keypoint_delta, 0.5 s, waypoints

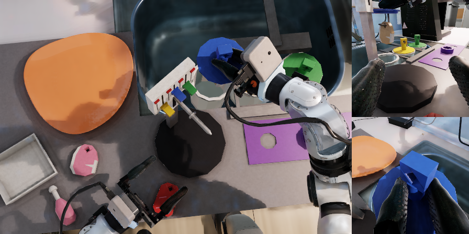R 88 624 275, -70 37 61, 65 -1 76, 20. L -20 701 74, 74 -12 66, 67 1 -75, 72. Camera 803, 0 97 26, 100 0 0

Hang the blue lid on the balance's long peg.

R534494454482501455454502446 L509498528500502501500503500
